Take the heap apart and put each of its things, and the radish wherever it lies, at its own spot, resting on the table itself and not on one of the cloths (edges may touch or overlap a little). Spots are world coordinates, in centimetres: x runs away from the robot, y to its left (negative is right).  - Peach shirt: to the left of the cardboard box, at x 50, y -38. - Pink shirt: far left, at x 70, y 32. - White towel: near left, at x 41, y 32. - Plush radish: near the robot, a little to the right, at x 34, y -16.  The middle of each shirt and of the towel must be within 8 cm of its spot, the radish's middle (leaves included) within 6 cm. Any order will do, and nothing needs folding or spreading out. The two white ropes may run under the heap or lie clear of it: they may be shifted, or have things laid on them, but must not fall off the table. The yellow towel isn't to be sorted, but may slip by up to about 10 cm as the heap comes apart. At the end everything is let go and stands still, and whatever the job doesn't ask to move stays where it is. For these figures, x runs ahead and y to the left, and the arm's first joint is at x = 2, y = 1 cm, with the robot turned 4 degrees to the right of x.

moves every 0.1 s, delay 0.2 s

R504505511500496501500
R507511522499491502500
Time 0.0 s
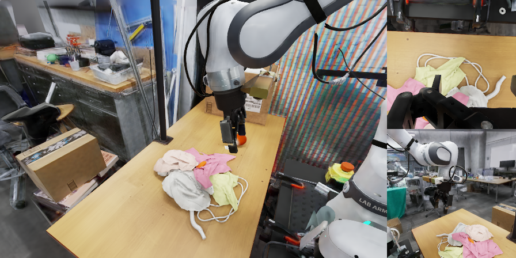C533 R539583358529595487456501410088e623467335

R514521543499483505500
R519529559499478506500
R523535570499474507500
R525537574498471508500
R525538574498469508500
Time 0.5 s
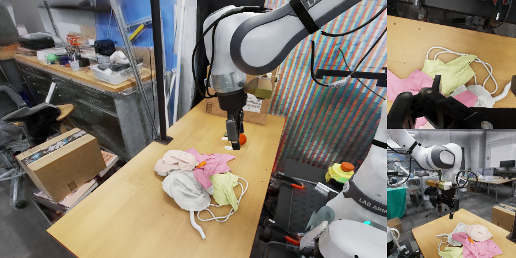C533 R543590373527596491474498404088e622467337

R525538574498469508500
R524538574498468508500
R524538574499468508500
R523538575499468508500
R523538575499468508500
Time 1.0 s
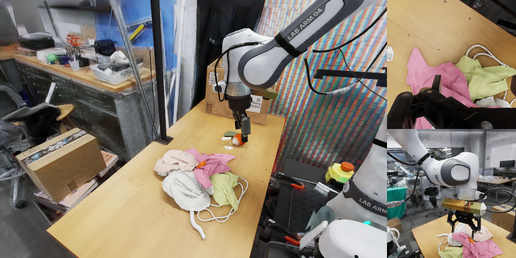C533 R553604400519598497512494401088e617468345

R523538576499468508500
R522538577499468508500
R519537576498470508500
R517537576499470508500
R514534569499474507500
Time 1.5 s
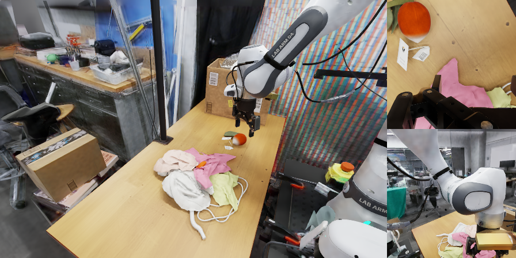C533 R563617427509600500550496413088e609472357

R511531562499476506500
R505525548500481505500
R500519539500485504500
R496512525500491503500
R494506515500495503500
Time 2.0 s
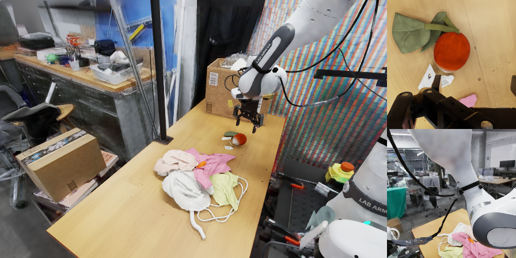C533 R571628447503600500572498430088e602479371

R494502509500497503500
R494499506501498503500
R496499505
R496499505
R498499504
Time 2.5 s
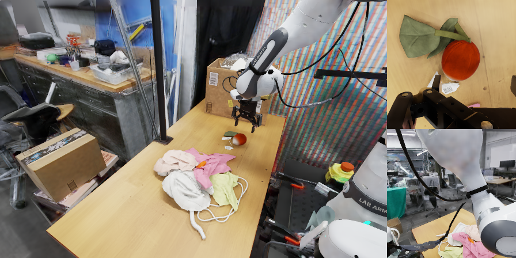C533 R570629449502600500574498433088e601482374

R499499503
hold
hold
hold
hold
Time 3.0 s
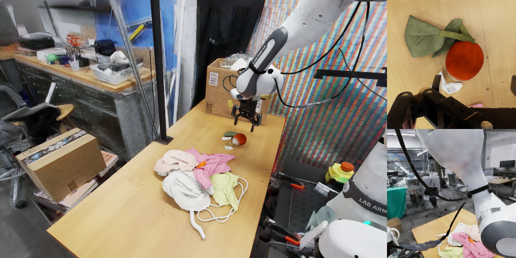C533 R569629451500600500575500434088e601482375

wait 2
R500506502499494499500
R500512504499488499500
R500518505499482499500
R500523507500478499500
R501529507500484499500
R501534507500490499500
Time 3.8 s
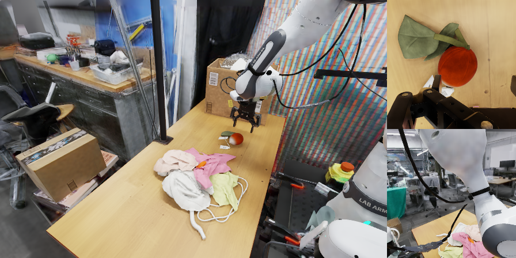C533 R569632451500600500584500446088e600484378

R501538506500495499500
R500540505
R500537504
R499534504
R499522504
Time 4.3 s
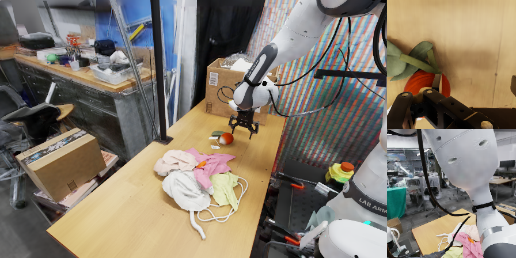C533 R569645452500600500588500452088e598490385

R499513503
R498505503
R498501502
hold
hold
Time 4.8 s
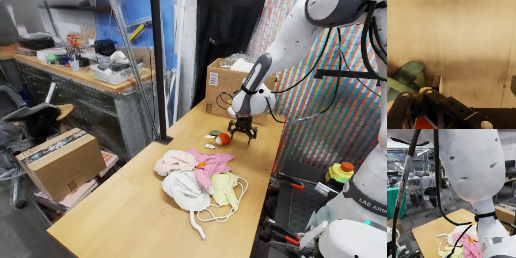C533 R569651453500600500588499453088e596495389

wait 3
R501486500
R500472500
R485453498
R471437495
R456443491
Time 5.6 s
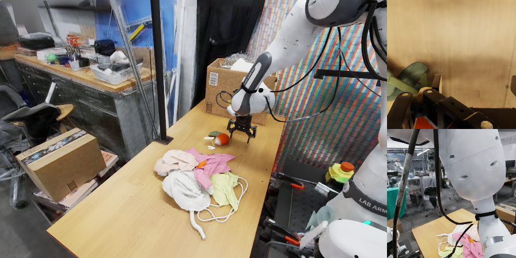C533 R568648454499600501588501453088e596493387

R448456488
R455474487499502498500
R466488489499502497500
R483496493499503497500
R495498496499503497500
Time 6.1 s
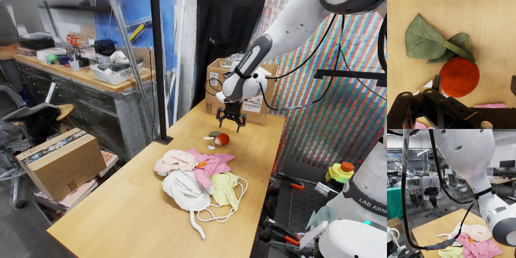C533 R549633453498600501589503455088e595488380

R501500498498503497500
R503500498498503497500
R503500498499503497500
R503500498499503497500
R503500499499502497500
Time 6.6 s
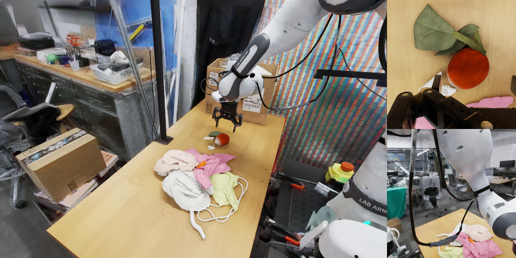C533 R547633452498600500589502454088e594488379

hold
hold
hold
hold
hold
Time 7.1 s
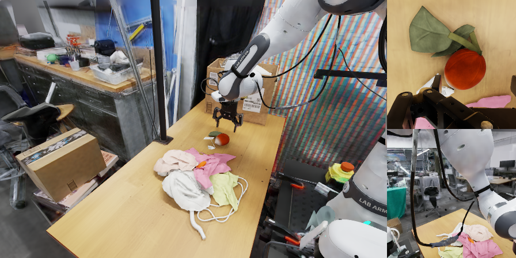C533 R548632452500600500588499453088e594488379

hold
hold
hold
R497508499501502501500
R493517498501505501500
R492527499501505501500
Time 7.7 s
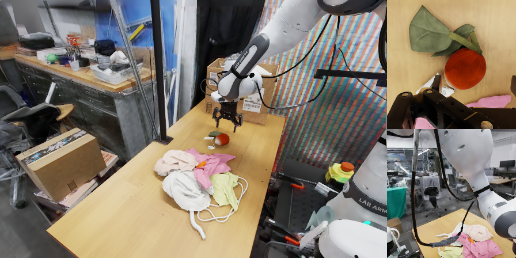C533 R548633452501600499588499452088e593489380

R491534501501503501500
R493538503502502502500
R494539504502501502500
R494535504502501503500
R493530504502501503500
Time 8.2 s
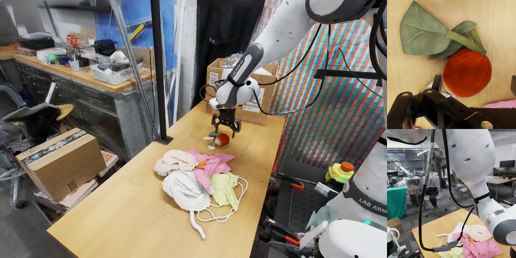C533 R548643450503600499586497450088e590494383

R492519504501501503500
R492510503501502504500
R492503503501502504500
R493500503502502504500
R494500502501501504500
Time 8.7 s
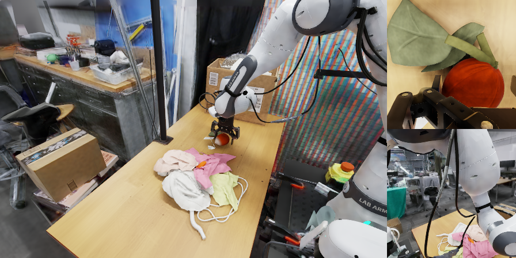C533 R547651451503600499586497450088e587499387

R494500501501501504500
R496501500501501503500
hold
hold
R501501498
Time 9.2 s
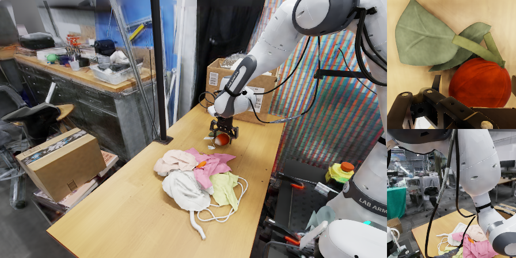C533 R546651452500600500586500448088e587499387

R502500498
R501499498
R501499499
R501498499
R501498500
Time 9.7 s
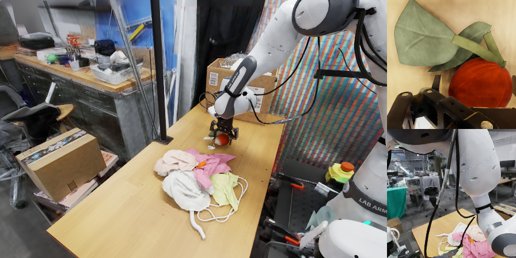C533 R546651451500600501585500448088e587500387

R501498500
R501498500
R501498500500500500460
R501498500500500500460
R500498500500500500460
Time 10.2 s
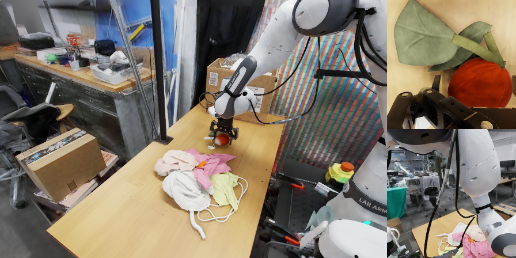C533 R546651451500600501586500449085e587500387

R500498499500500500460
R500498499500500500460
R500499499500500500460
R500499499500500500460
R500499499500500500460
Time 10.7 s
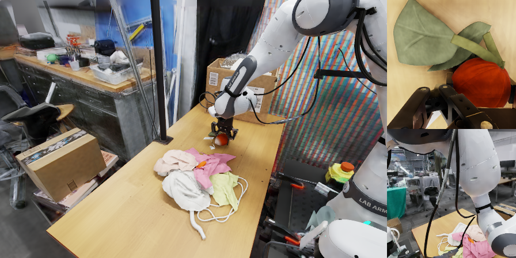C533 R546651452500600501586500449061e587499387

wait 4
R500489500
R500478500
R501461499
R503447496
R508438490
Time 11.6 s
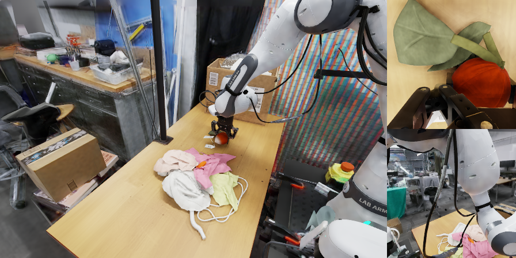C533 R545647452499600502586502449061e589496385

R512434486
R516440482498500497490
R519447481498500497490
R519461482499500497490
R518471485499500497490
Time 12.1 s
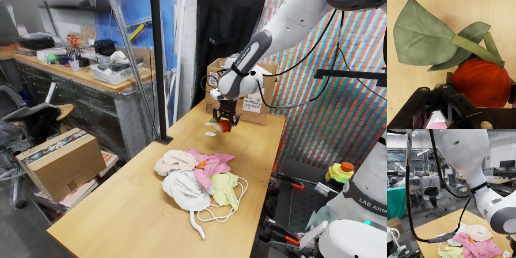C533 R546626449497600501586503449061e596485376

R514484490499501496490
R511492495499501496490
R508497499499501496490
R507499500500501496490
R506499501500501496490
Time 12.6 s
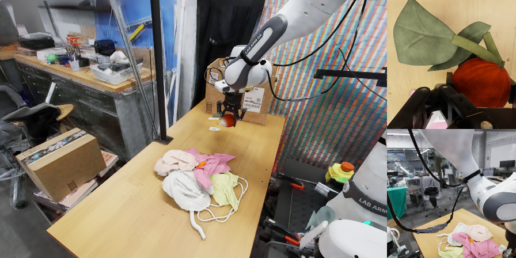C533 R549619445497600501586503449061e601479370

R506498502500501497490
R504498502
R501498501
R499498501
R498498501
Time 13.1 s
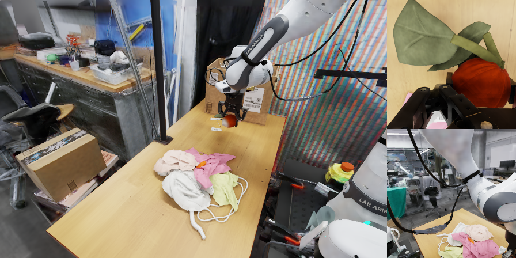C533 R551619445499600500586501449061e601479369

R498499502
R499500502
hold
hold
hold
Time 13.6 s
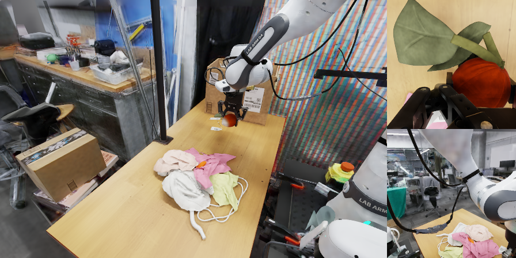C533 R550618445500600501586501449061e602478369

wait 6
R506504491500501500490
R513507481500502500490
R526512463500504500490
R537514448500505500490
R545513436501506501490
R549511429502507502490
R550512426503507502490
R550513426503508503490
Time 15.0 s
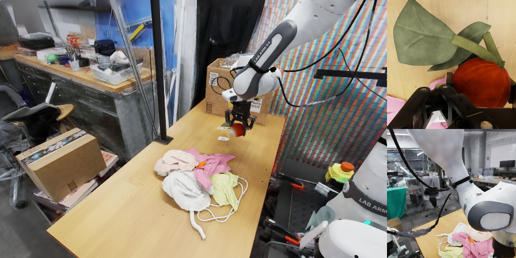C533 R562626429503600497583496444061e604476366

R543521434504508503490
R537528443503509503490
R525533460503508503490
R516536474503506502490
R510537489503503501490
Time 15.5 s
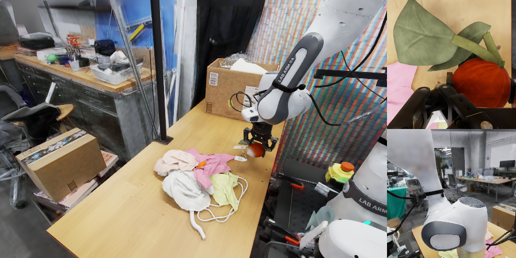C533 R577636406502600497577497436061e606474362

R508537497
R506535501
R504532504
R501522505
R500513506
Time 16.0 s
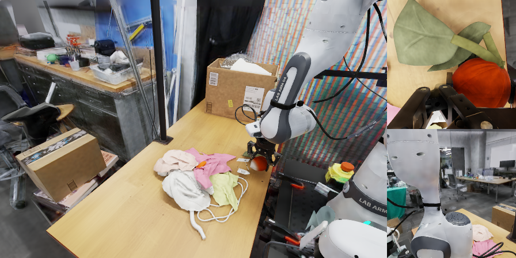C533 R580647402502600498575497434061e601479370

R500506506502499502490
R500502505502499502490
R501501505502499502490
R501501504502499502490
R502501503
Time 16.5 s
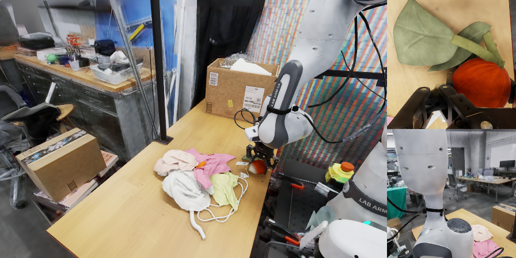C533 R579651402501600498575498434061e598483375

R502501501
R502500499
R501500498
R501499498
R501499498
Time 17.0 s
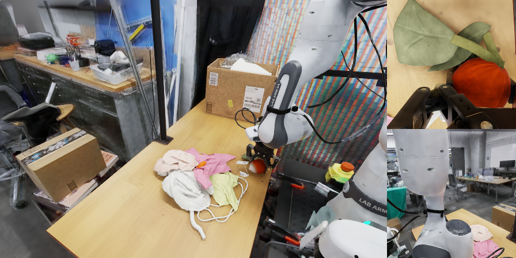C533 R580651403500600499575500434061e599483376

R501499498
hold
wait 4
R500499500500500500527
R500499500500500500527
R500499500500500500527
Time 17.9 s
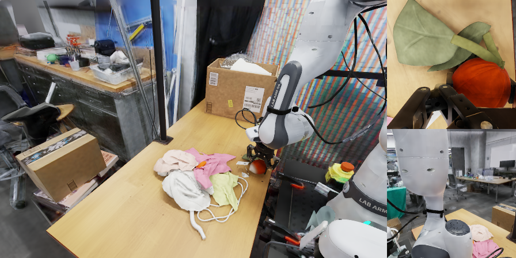C533 R580651403500600499575499434061e599483376

R500499501501500500520
R499499501501500500511
hold
hold
hold
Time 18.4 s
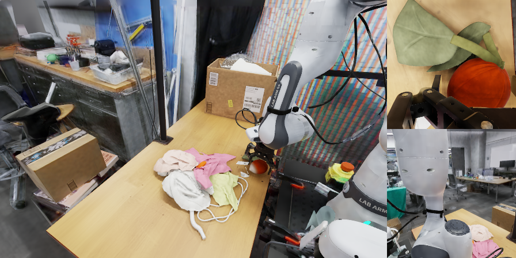C533 R580651403500600499575500434088e599483376

hold
hold
hold
hold
hold
R501485500500505500500
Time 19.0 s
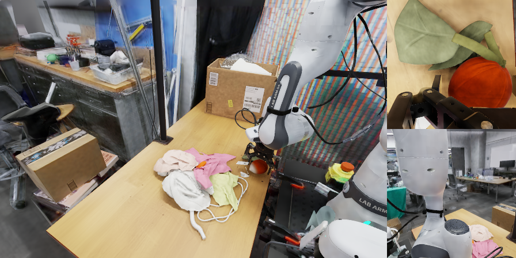C533 R580651403500600500576500435088e599483375

R500472500500509500500
R498447499499517500500
R496426496498523500500
R476417493499529501500
R459416489499532501500
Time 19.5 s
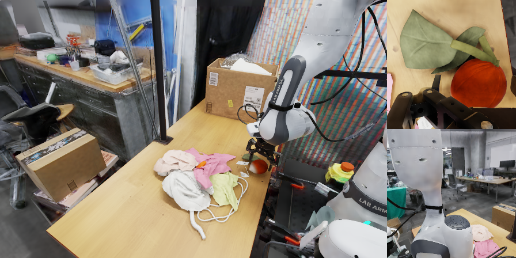C533 R580642405501600501566500425088e603478366

R441435487499533501500
R430455490499532499500
R421474495499531498500
R416486499499530497500
R413493502498529496500
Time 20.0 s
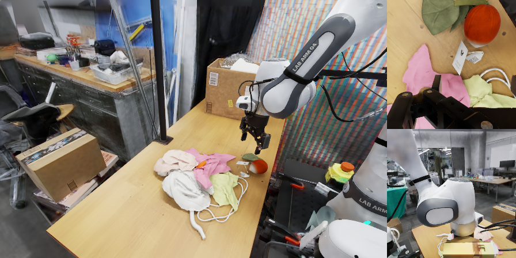C533 R557618401497600501530502405088e615469347

R412498504498529495500
R411501506498529495500
R410502507498529495500
R410503507498529495500
R411503508498528495500
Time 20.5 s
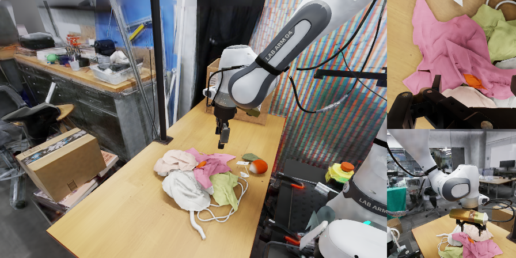C533 R525611399496600501493501400088e604472350

R420504508499525495500
R429506509499523495500
R445508510500518495500
R458509511500514494500
R476511512500509494500
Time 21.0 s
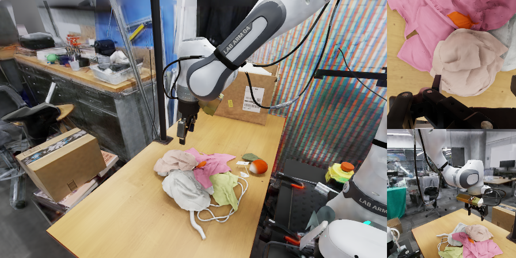C533 R496608398496600500462498407088e590478354

R488511512500505495500
R497511512501503495500
R501510510501502495500
R502509509501501495500
R502509508501501495500
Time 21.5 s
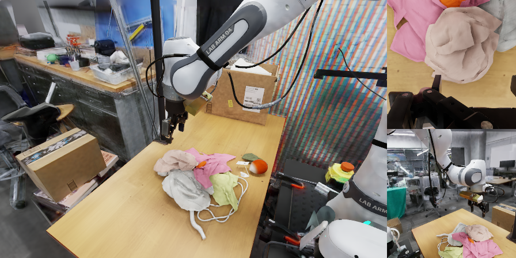C533 R489608399496600500456498410088e584482356

R501509507500500496500
R500507505
R499504503
R500501502
hold
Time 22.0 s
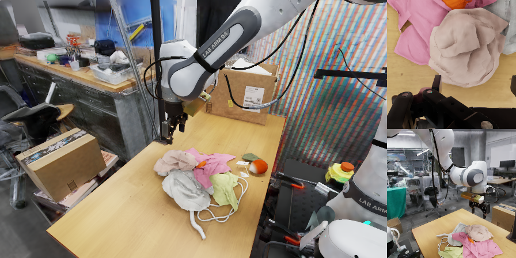C533 R489611401501600500456500410088e582484357

R501498500
R502498499
R502498499
R502498499
R502498498
R501498498
R501498498
R501498498
R502498498
R502498499
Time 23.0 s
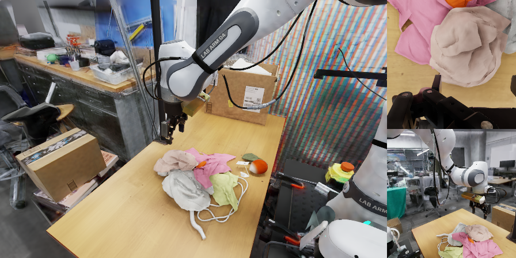C533 R489611401501600500455500410088e582484357

R502499499
R502499499
R502500499
R502501499
hold
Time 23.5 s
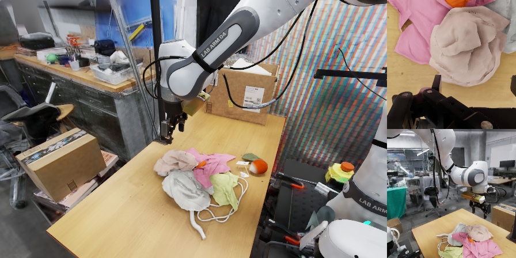C533 R489610401501600500455500410088e582484357

hold
hold
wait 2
R501512499
R503525498
R505542497
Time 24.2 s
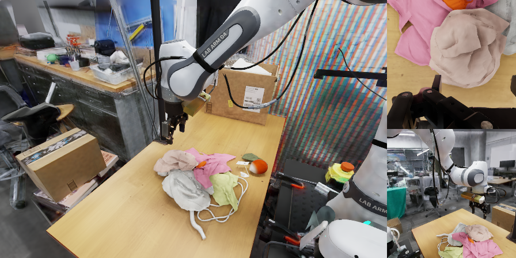C533 R490611401501600500455500410088e582484357

R504556498501500502500
R501560499
R498557501
R495551502
R493545503
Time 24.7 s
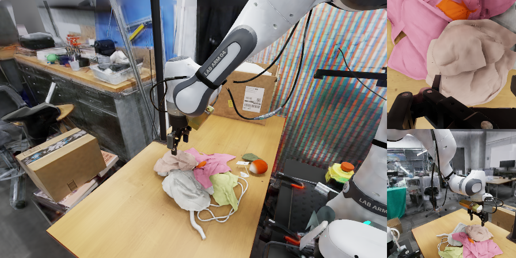C533 R494626398502600499456500410088e578488359

R492539504
R491535505
R490526505
R489518506
R489512506
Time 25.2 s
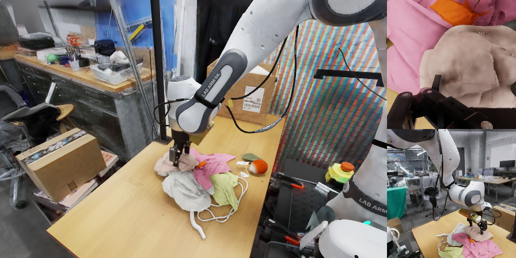C533 R495638398502600499456500410088e573493361

R489510506
R489510506
R489510506
R491510505
R494508504
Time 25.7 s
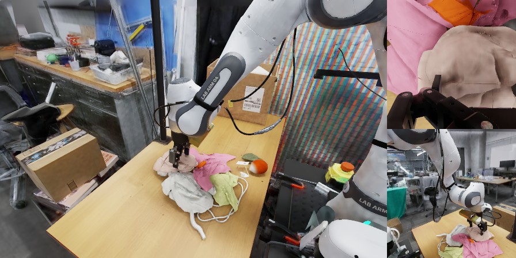C533 R494639398501600499456500410088e572494362

R497506502
R499502501
hold
hold
R502499500
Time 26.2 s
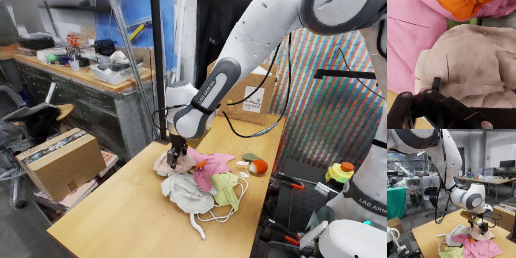C533 R492641399500600500456500410088e571497363

R502499500
R502499500
R502499500
R502499500
R502499500
R501499500
R501499499500500500460
R501499499500500500460
R502499499500500500460
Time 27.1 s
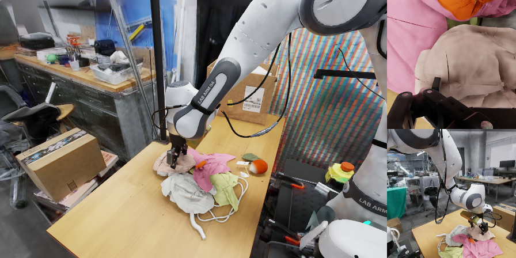C533 R492641399500600500455500410085e571496363

R502499500500500500460
R503500500500500500460
R503502498499500499460
R503502496499500499460
R501501496499500500463
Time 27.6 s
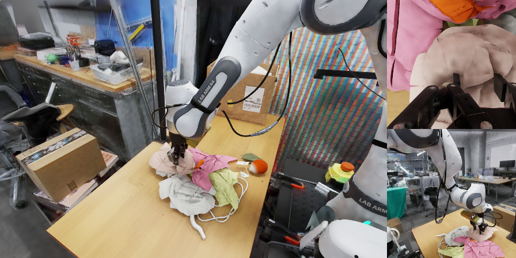C533 R492640400500600501455501411037e571496363

R500501496499500500469
R500501497499500500469
R499500497499500500469
R499500497
R499500498
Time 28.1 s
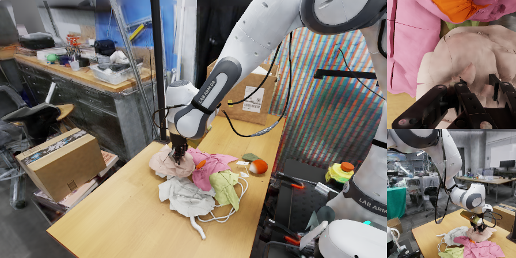C533 R493641400500600500455501411031e571496363

hold
hold
R499488500
R500477500
R501457502
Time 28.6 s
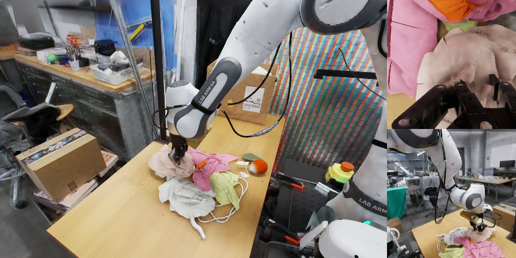C533 R493641399500600500455500410031e572495362

R503439503
R507426507
R511420509
R517426511
R520435512
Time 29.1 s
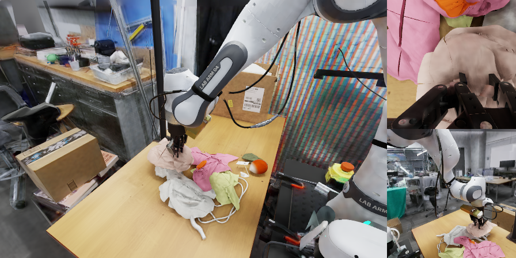C533 R492625401500600500455500411031e577489360

R520450511
R518462509
R514475505
R510484502
R507489500
